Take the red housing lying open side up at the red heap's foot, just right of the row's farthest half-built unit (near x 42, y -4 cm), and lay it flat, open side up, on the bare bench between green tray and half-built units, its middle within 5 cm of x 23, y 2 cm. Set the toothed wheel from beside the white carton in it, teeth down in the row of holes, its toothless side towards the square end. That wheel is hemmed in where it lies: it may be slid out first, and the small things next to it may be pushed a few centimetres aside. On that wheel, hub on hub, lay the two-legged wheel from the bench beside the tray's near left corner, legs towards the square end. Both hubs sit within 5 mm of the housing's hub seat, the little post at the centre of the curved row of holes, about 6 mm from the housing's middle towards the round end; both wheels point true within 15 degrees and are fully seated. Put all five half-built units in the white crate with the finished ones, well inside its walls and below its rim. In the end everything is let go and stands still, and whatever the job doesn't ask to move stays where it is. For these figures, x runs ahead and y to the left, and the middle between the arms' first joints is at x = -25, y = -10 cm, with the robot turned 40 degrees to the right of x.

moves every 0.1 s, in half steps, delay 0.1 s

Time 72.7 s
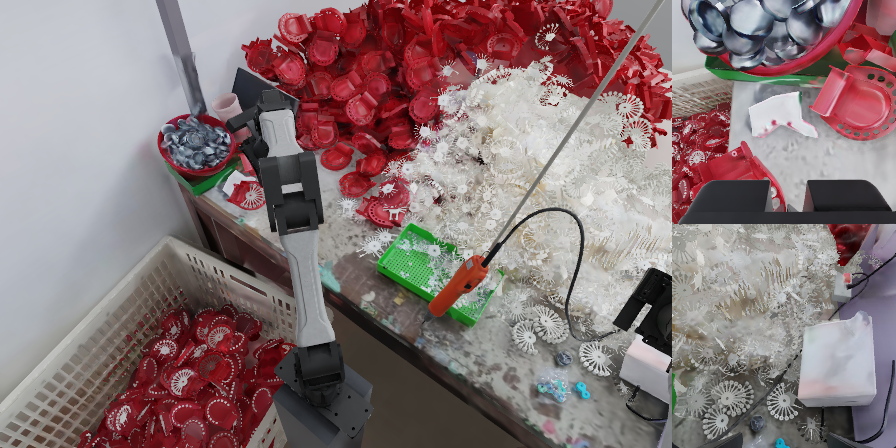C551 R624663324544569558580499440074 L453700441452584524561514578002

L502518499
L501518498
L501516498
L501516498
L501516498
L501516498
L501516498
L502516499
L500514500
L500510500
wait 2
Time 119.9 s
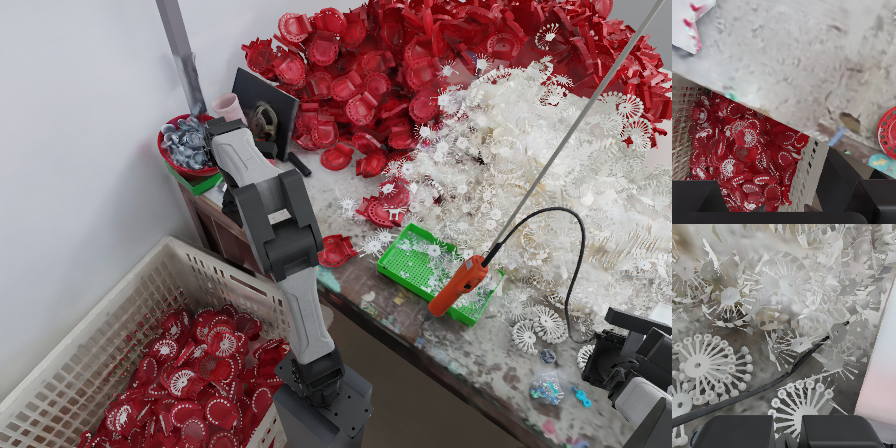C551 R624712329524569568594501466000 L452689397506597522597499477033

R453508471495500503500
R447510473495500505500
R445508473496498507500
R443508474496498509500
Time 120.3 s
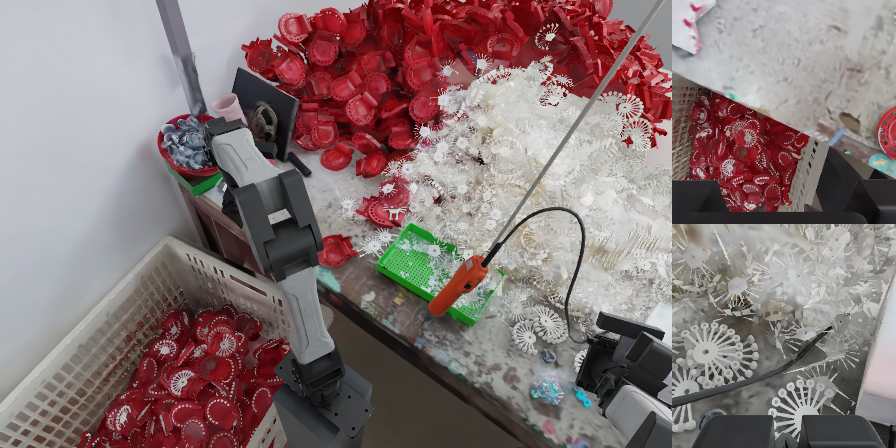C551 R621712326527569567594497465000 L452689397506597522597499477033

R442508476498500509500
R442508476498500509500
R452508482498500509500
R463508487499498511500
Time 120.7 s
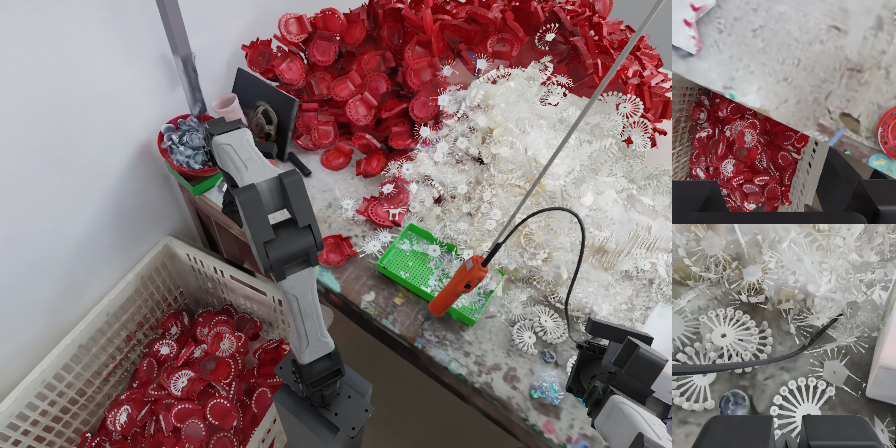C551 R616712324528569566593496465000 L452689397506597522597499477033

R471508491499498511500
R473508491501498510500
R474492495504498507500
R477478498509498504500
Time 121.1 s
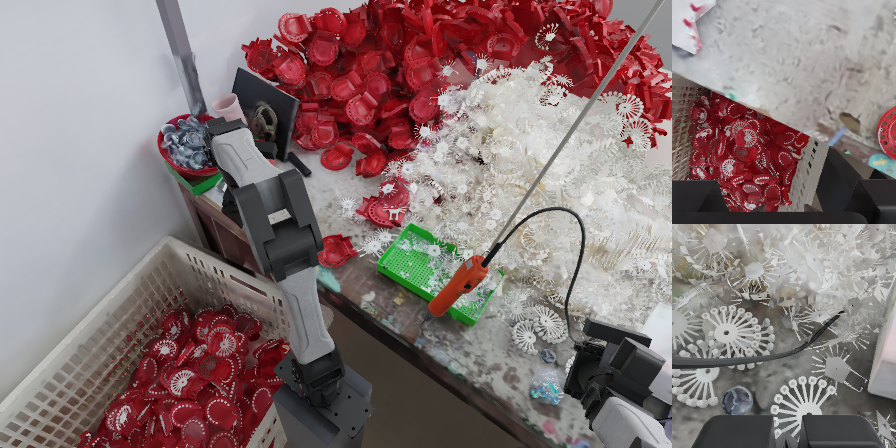C551 R615712323528570566593497464000 L452689397506597522597499477033

R483466507512496499500
R492454515517496495500
R495456512515502496519
R493466506512508499519
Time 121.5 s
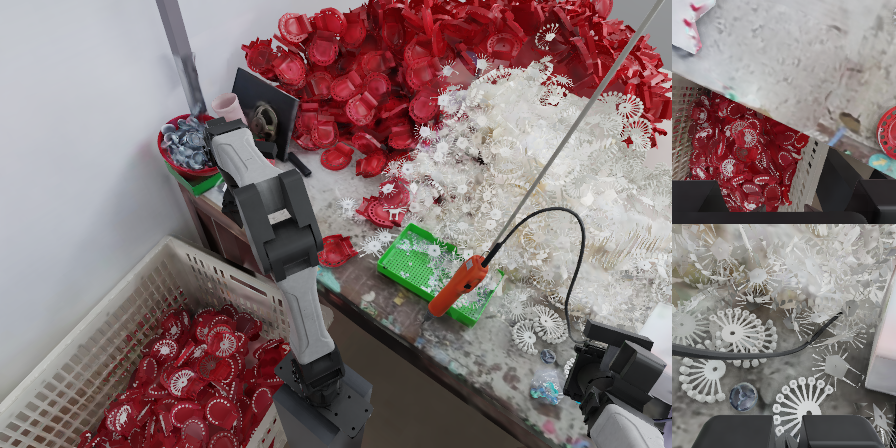C551 R614709322529567568593497463002 L452689397506597522597499477033

R494478500507512502535
R495484495505516505517
R497484495505518505528
R497482497507518502517
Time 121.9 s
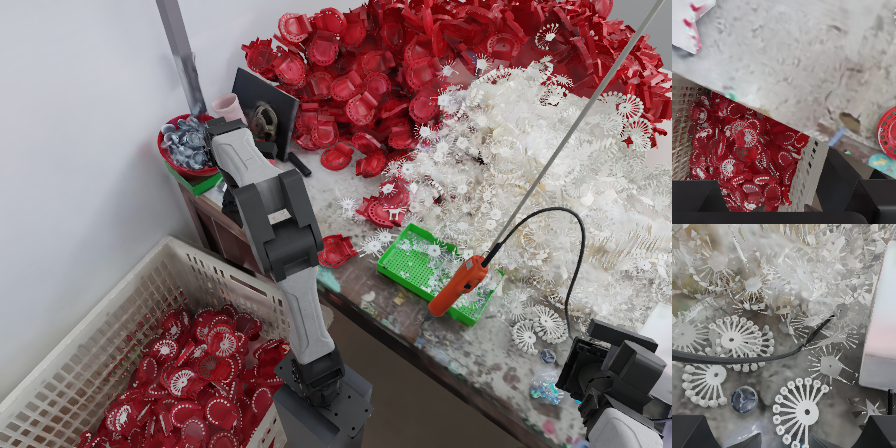C551 R613707322533566567591498458045 L452689397506597522597499477033

R498484499507512502509
R496486501506508500500
R495486503
R495486503
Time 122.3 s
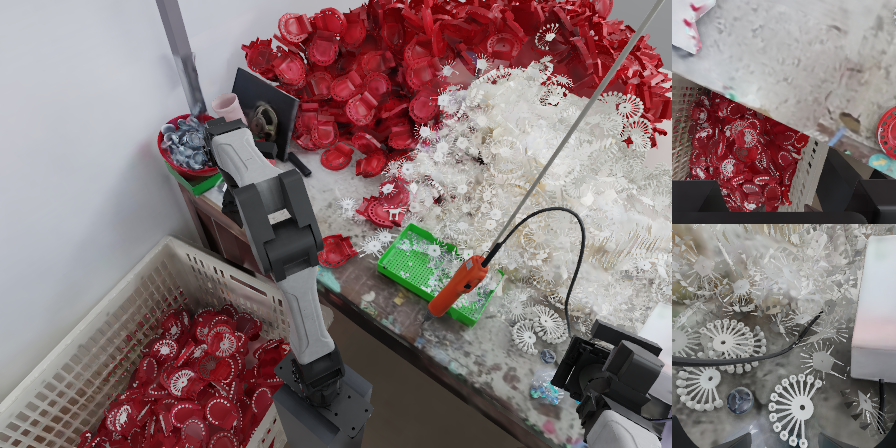C551 R614707321537566565588499452059 L452689397506597522597499477033

R495486505
R493486506
R493490506
R495494503
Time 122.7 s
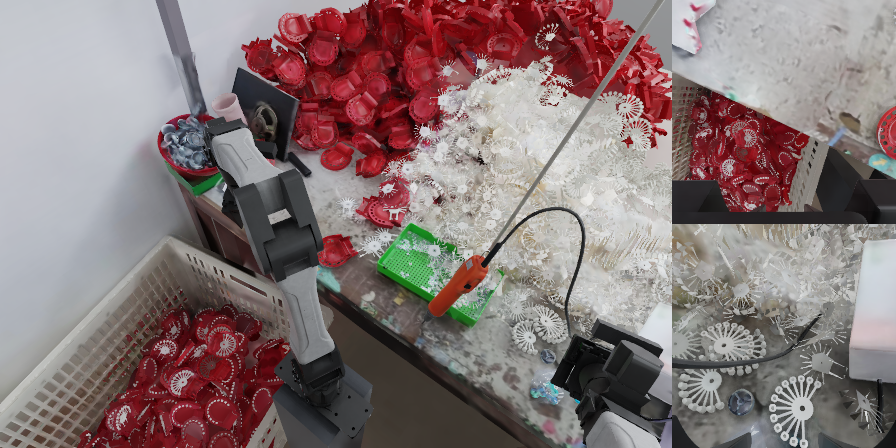C551 R614705321538565566587499451059 L452689397506597522597499477033

hold
hold
hold
R509510510499504502500
R519520518499508502500
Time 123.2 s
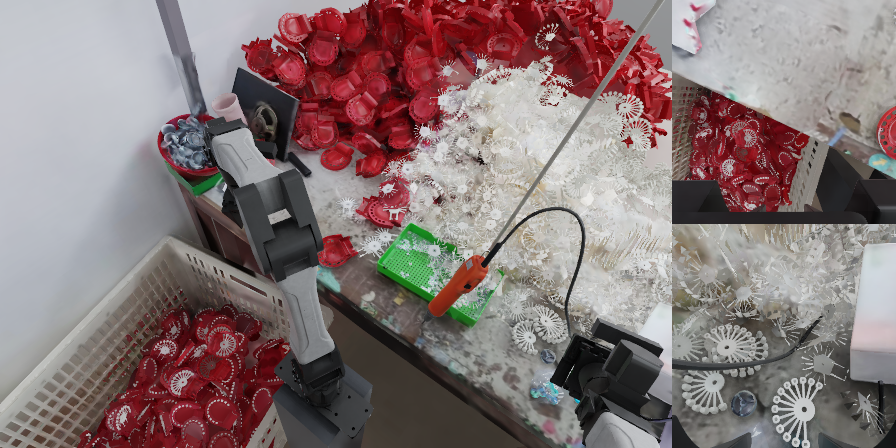C551 R613705321538564567587500451059 L452689397506597522597499477033

R527530524499512502500
R530530527498514501500
R528524528500512500500
R528520528500508500500
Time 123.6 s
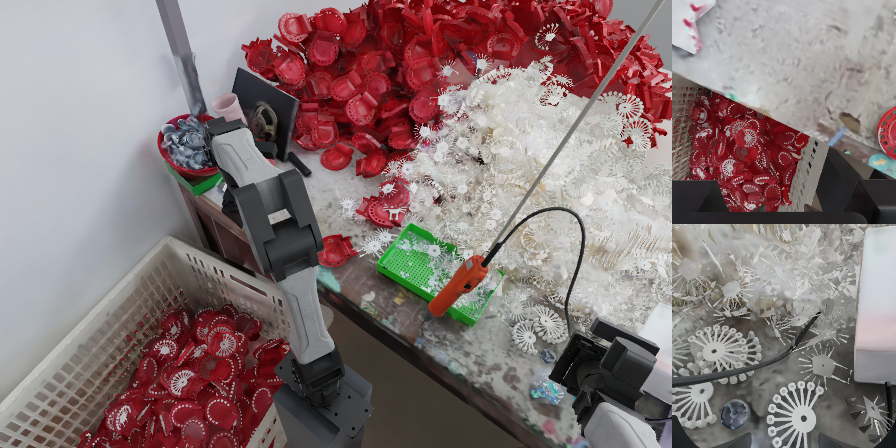C551 R616711324539566564585501447059 L452689397506597522597499477033

R526512526501506498500
R523506525
R520494521503502497500
R515490519
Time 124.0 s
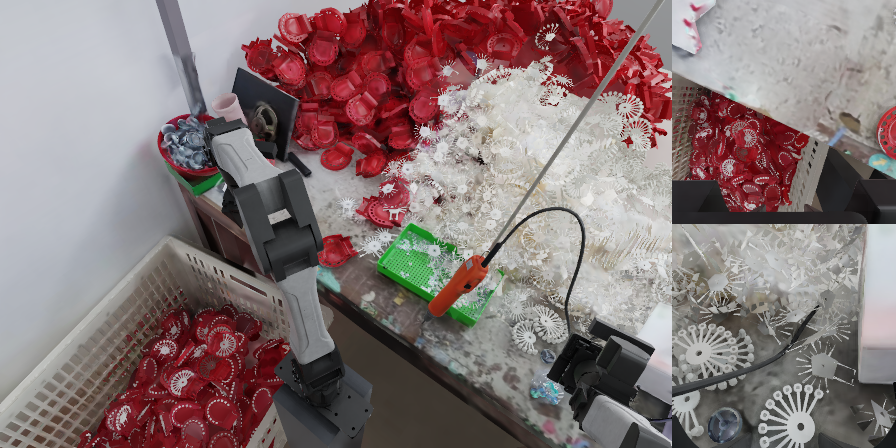C551 R617715325540567562584501445059 L452689397506597522597499477033

R515488519
R515488519
R515488519
R515488519
R512490515
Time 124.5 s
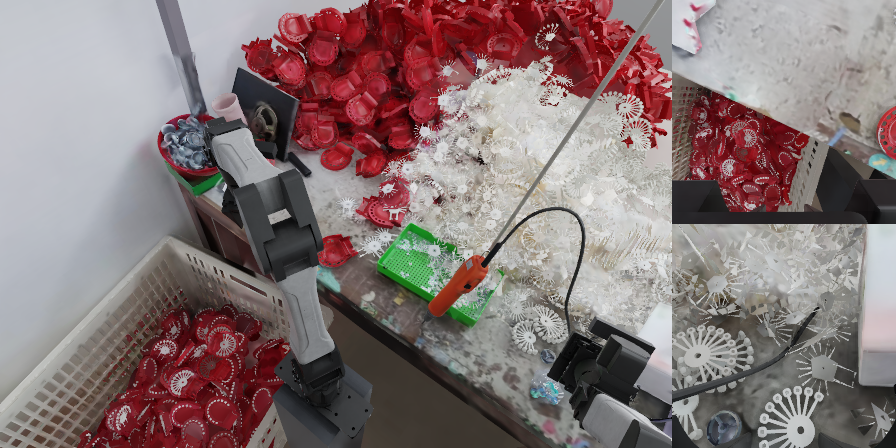C551 R618714326541566563584501445059 L452689397506597522597499477033

R509494510
R505498505
R504498501
hold
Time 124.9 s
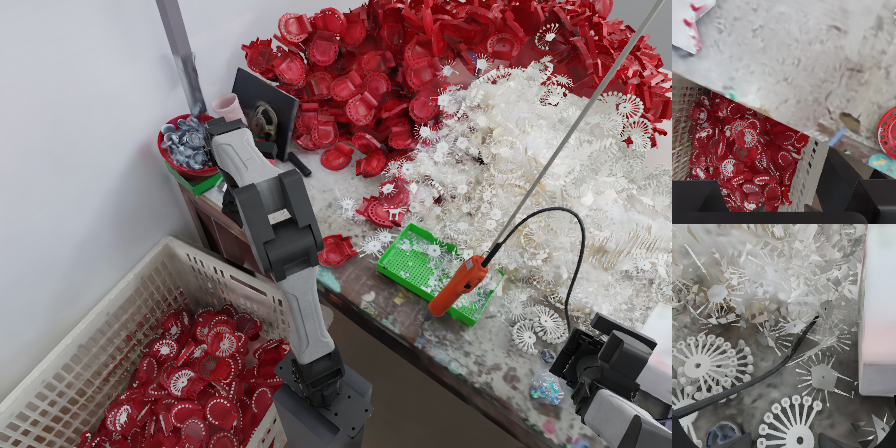C551 R619714327541566563584501445059 L452689397506597522597499477033

hold
R502500501502500499482
R501500504502500499482
R500504500500500500491
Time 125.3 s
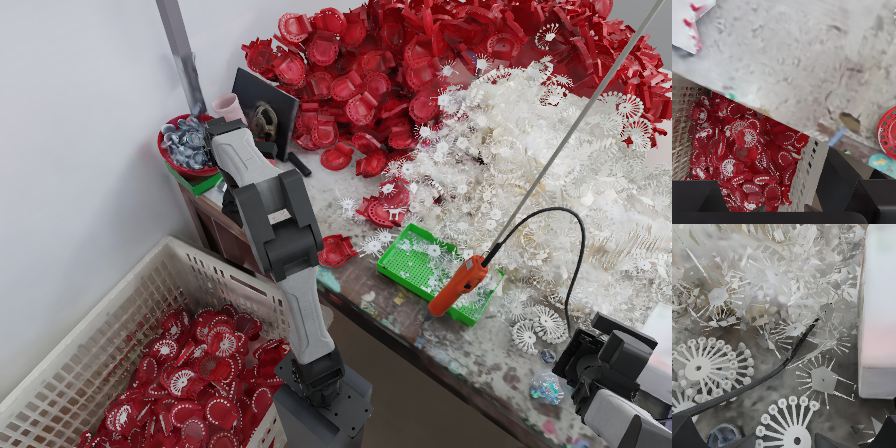C551 R619713328541565564584501445050 L452689397506597522597499477033

R499504498498500501492
R499502498498500501492
R499502498500500500492
R500492500502500499490
R501482502503500497490
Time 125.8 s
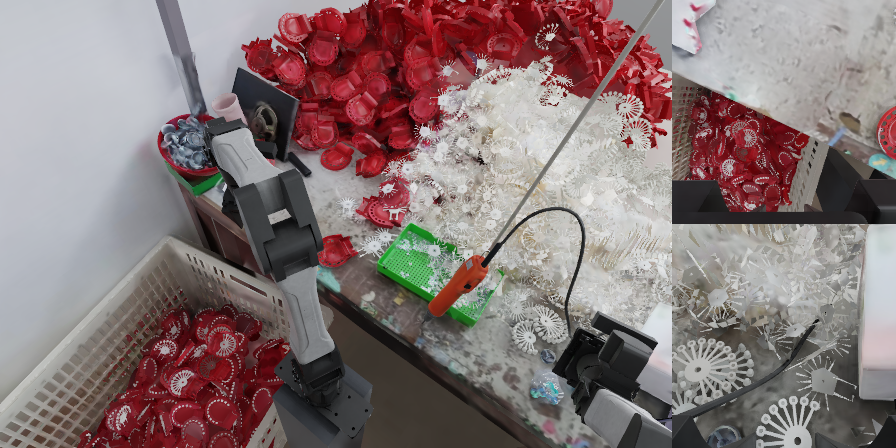C551 R619713328541565564584501445049 L452689397506597522597499477033

R503462505511500493490
R506440509516502490490
R506444509516500490490
R503462505511500493490
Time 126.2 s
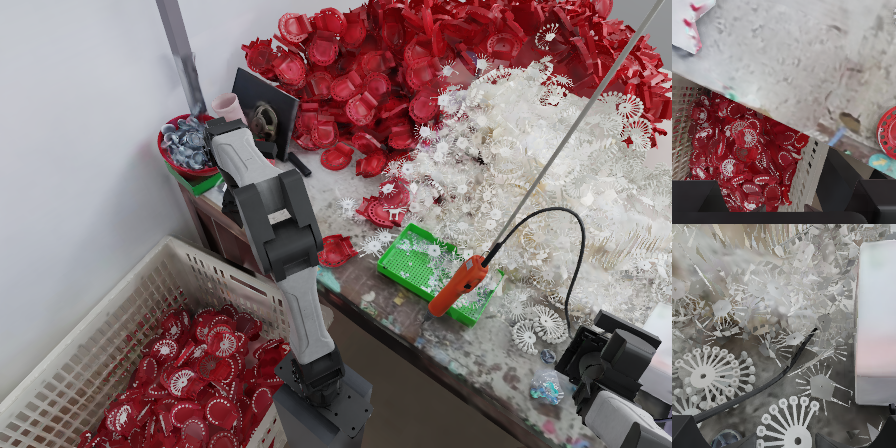C551 R620709329543561566584501445049 L452689397506597522597499477033

R502484499
R500486500
R500486500
R500486500
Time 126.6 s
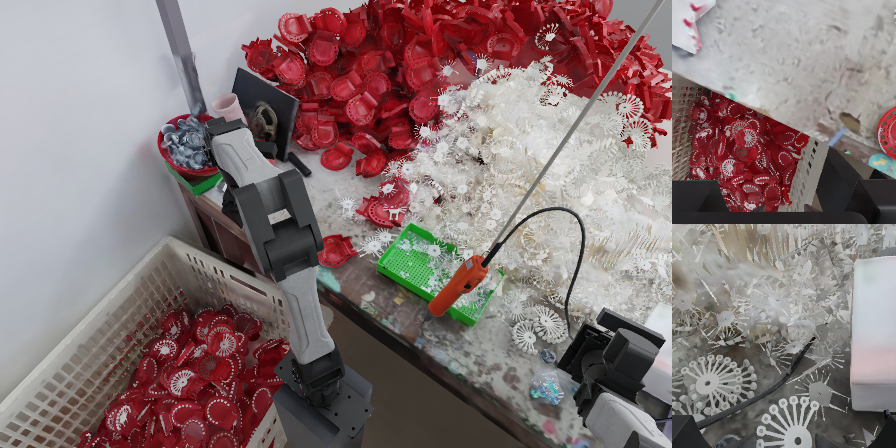C551 R620707329544559567584501445049 L452689397506597522597499477033

R500490500
R499494498
hold
hold
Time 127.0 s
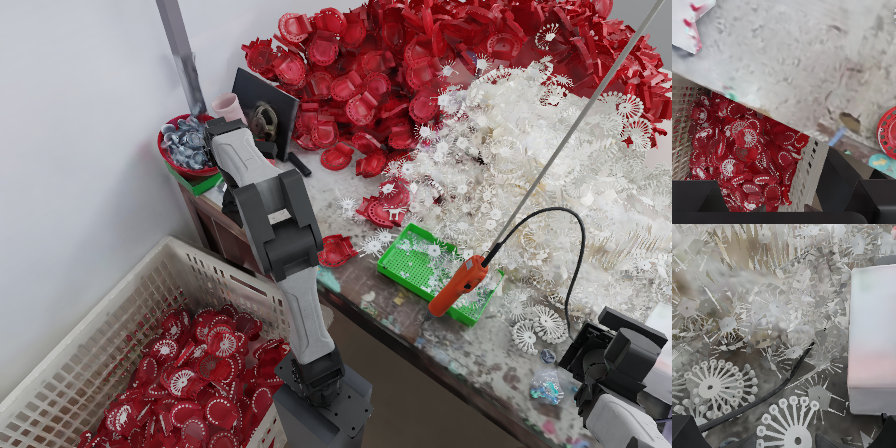C551 R620706330544558569584501445049 L452689397506597522597499477033

R499504498
R499504498
R498504499
R498504499
R499504498
R499504498
R499504498
R485488490498498501490
R472472481496494501490
R451460466491490505490
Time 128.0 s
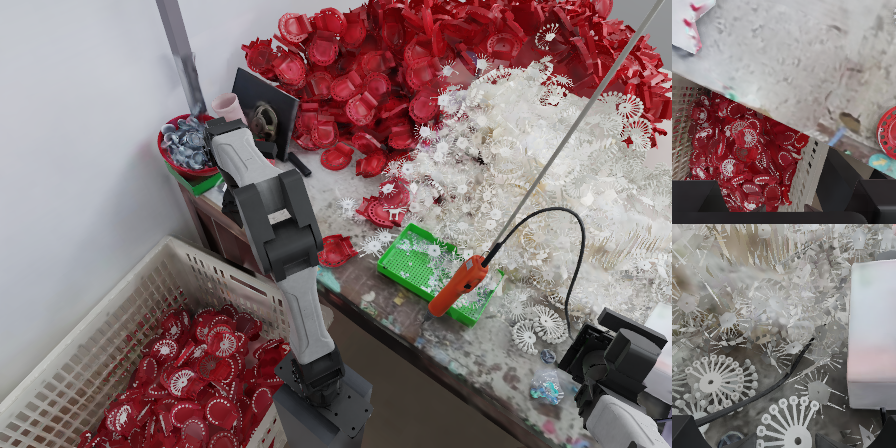C551 R619705328543560567584501445049 L452689397506597522597499477033

R431458459485484506490
R423456459482480509490
R426448464483478507490
R420448474486472504490
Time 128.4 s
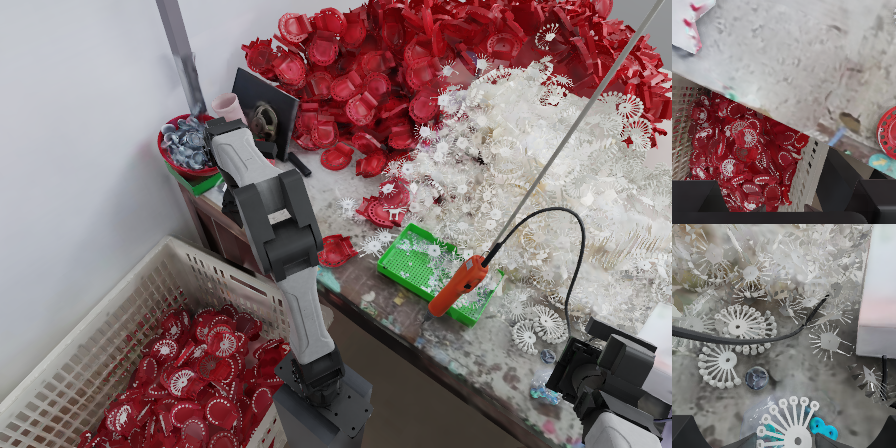C551 R606702316533573559587501451049 L452689397506597522597499477033

R412454480488466503490
R389466497490450501490
R375474511492438500490
R360480519494430500490
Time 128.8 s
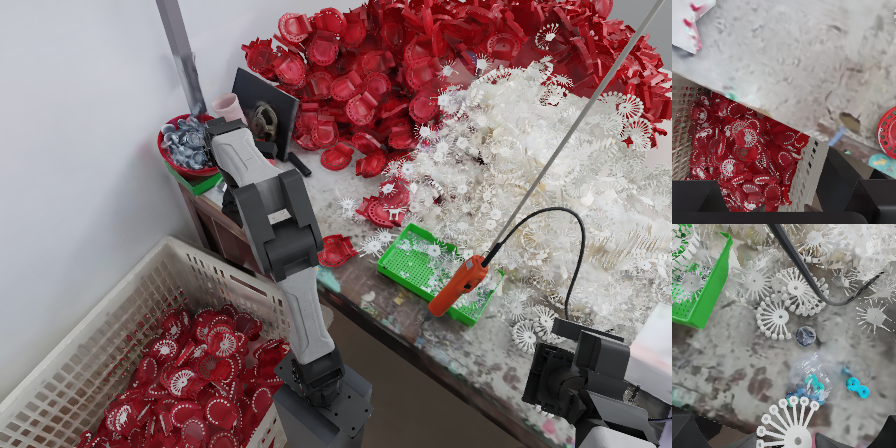C551 R588698311516581556596500472049 L452689397506597522597499477033

R354484521496428499490
R350486520498430499490
R349492516496432499490
R352494521498440501490
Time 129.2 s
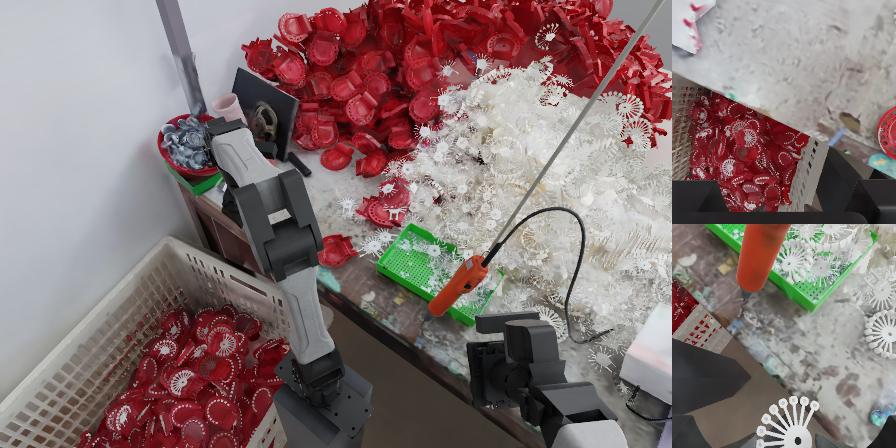C551 R562696313491583554599500516049 L452689397506597522597499477033

R356492533502446501490
R366490565509464504490
R376492592512480505490
R388494615512494505490
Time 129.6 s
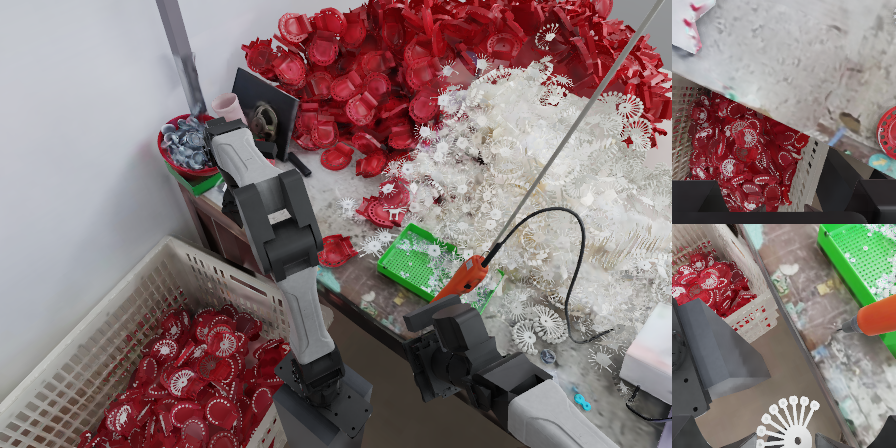C551 R538696320474582551589501545049 L452689397506597522597499477033

R393496624512502505490
R403500630512504505490
R409504632512502507490
R424512634512496505490
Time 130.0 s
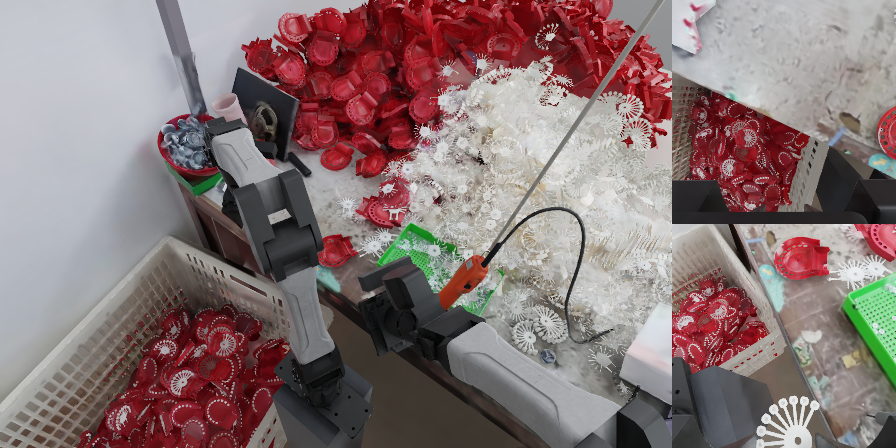C551 R520696341470578556588501547049 L452689397506597522597499477033

R435520634511492503490
R445524635511486503490
R450528636511484503490
R455528641511482503490
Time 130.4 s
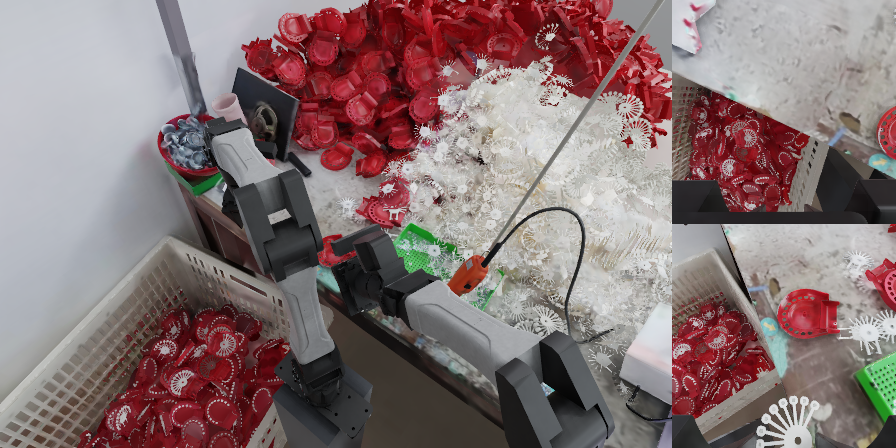C551 R509699363466573559587500549049 L452689397506597522597499477033

R453530641511480503490
R467524592507484502490
R484520542502488499490
R495514512499492498490
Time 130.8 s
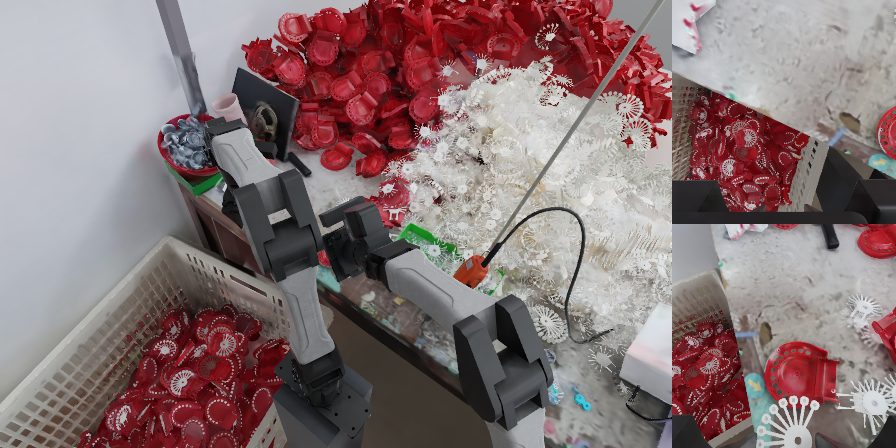C551 R502702382461569561584499554049 L452689397506597522597499477033

R494510510500494500490
R496514509
R498518509
R500516506
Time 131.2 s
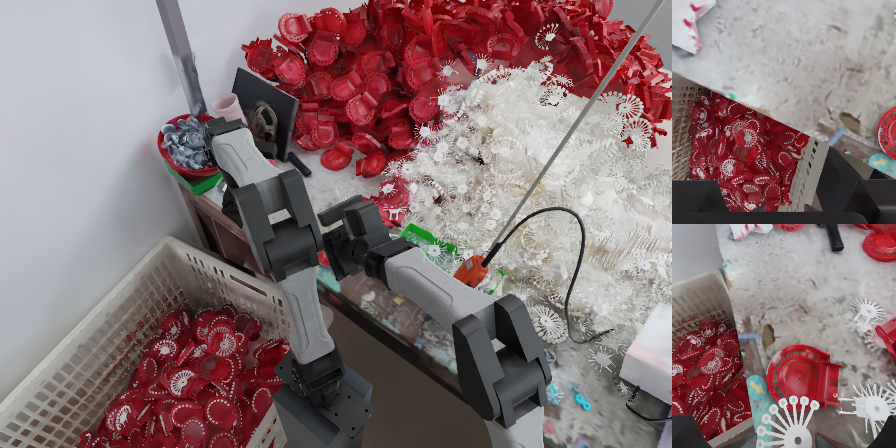C551 R502701382460569561583499556049 L452689397506597522597499477033

R502514506
R503506503
R503500503
R501496502
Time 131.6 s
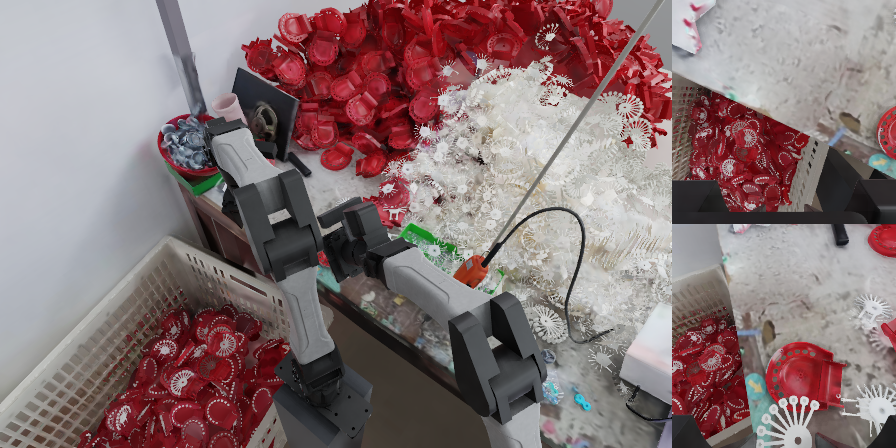C551 R502704383460570559582499557049 L452689397506597522597499477033

hold
R499496502
hold
hold
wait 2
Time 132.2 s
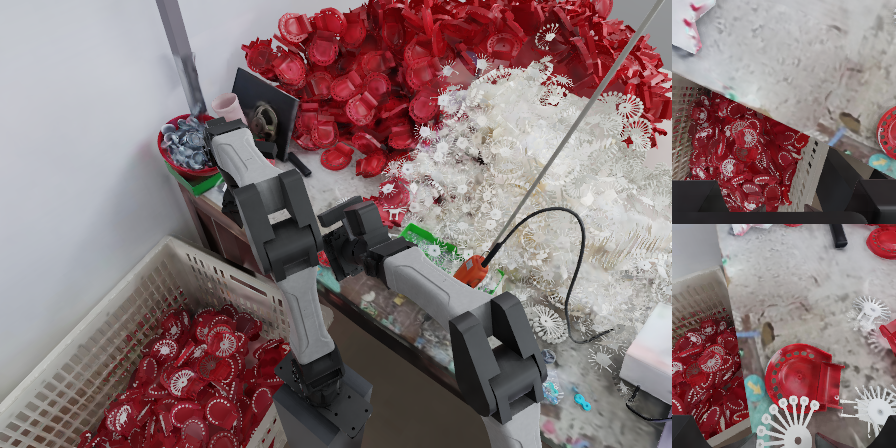C551 R502703383460569560582499557049 L452689397506597522597499477033

R490504517504500501490
R481506536509500502490
R474512549511500501490
R474518549508500500490
R477518544508500500490
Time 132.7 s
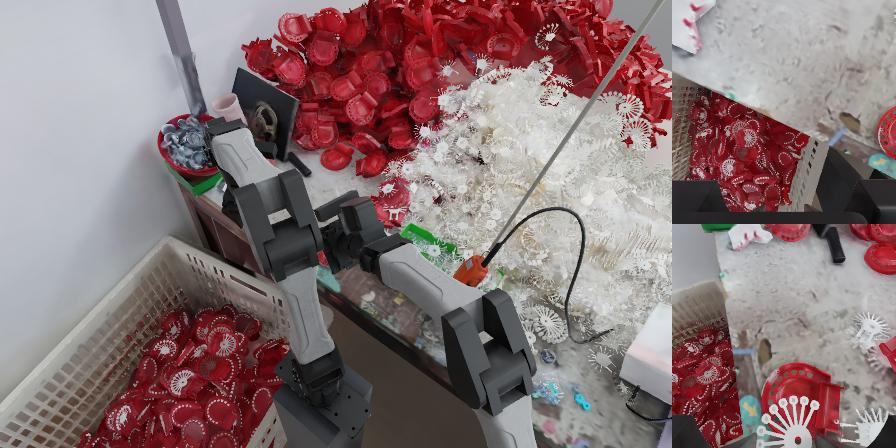C551 R498704389458566563582498557049 L452689397506597522597499477033

R477514539508500500490
R483510529506500498490
R487508520
R489510513
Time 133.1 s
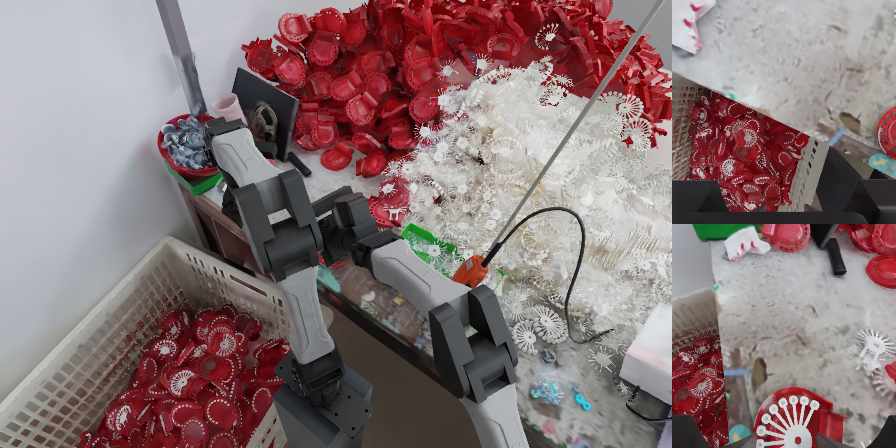C551 R495706396457563565582497557049 L452689397506597522597499477033

R492514510
R495516503
R498516499
R499512496
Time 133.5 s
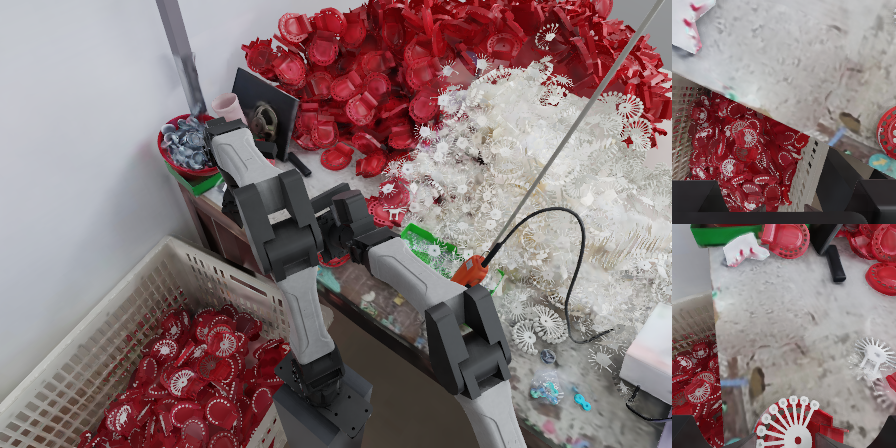C551 R494706398457562565582497557049 L452689397506597522597499477033

R499510496
R499510496
R499510496
R499510496
R499508498
hold
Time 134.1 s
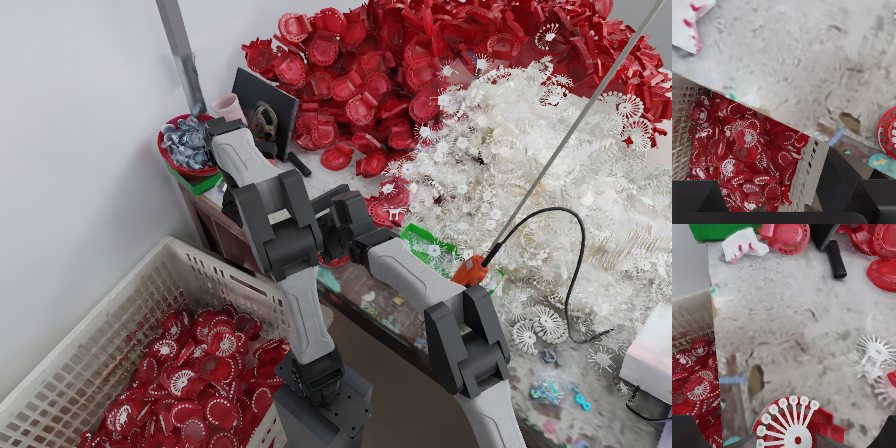C551 R494707398457563565582496557049 L452689397506597522597499477033

hold
hold
hold
hold
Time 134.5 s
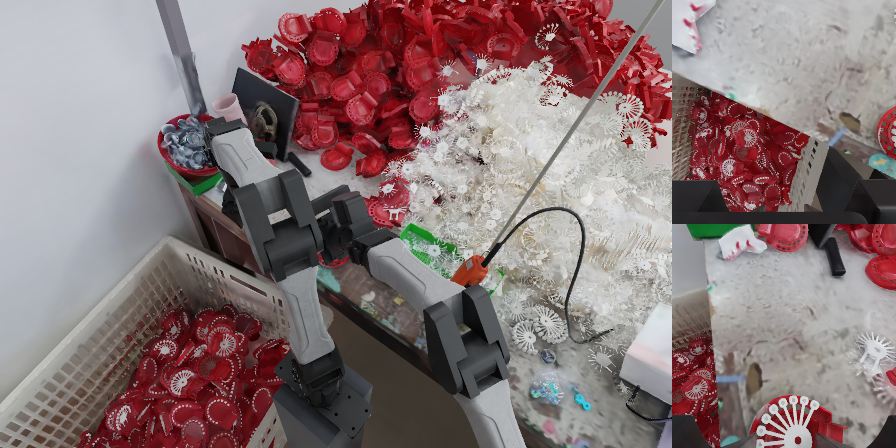C551 R495707398458563565582496557049 L452689397506597522597499477034

hold
R498504499
R497508497
R497512497
R495516495498500499490
R496522493
R496526493
R496520493496500499490
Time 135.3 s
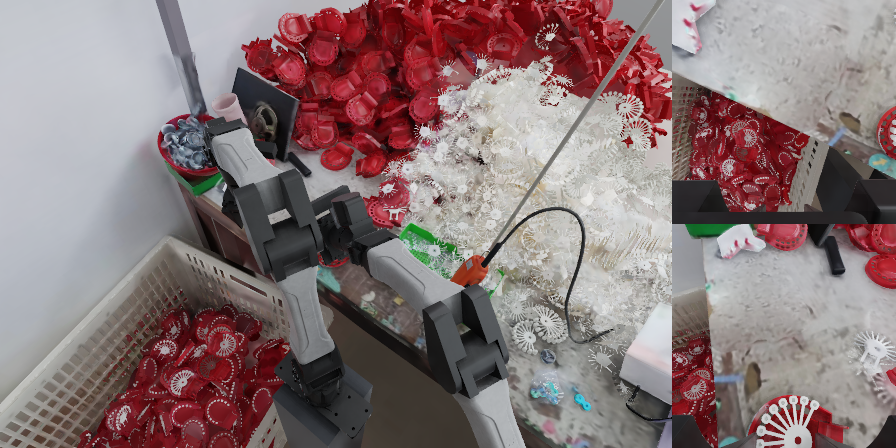C551 R495709399459563565582496556049 L452689397506597522597499477034

R496518493
R494516493
R494512493
R494508493
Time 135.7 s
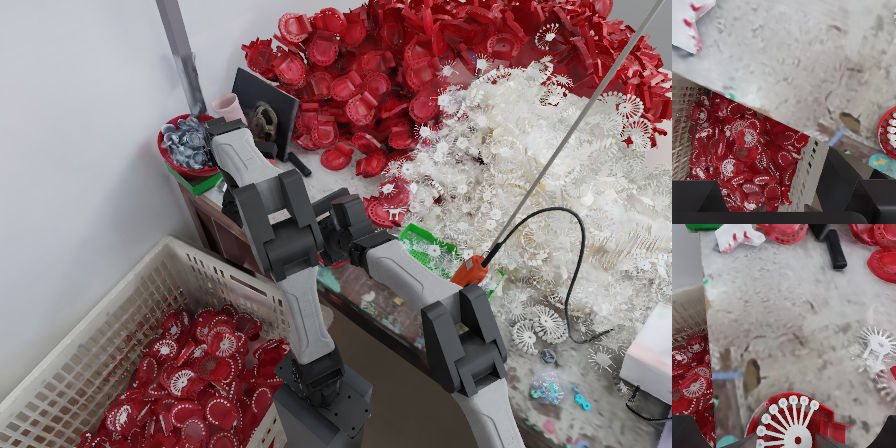C551 R495710398459564565582496556049 L452689397506597522597499477034

R494506493
R494506493
R494506493
R494506493
R495506495
R497506495
R499504496
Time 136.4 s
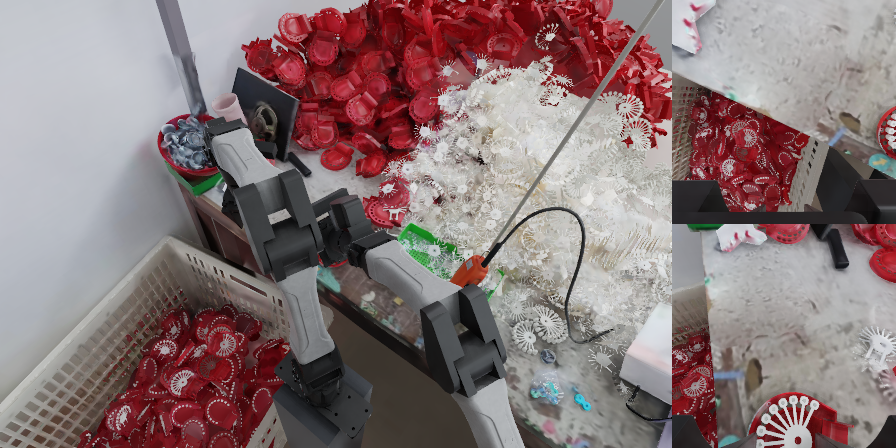C551 R494711398459564565582496557049 L452689397506597522597499477034

R501506498
R501506498
R501506498
R501506498
R501506498
R501506498
R503506497
R501504498
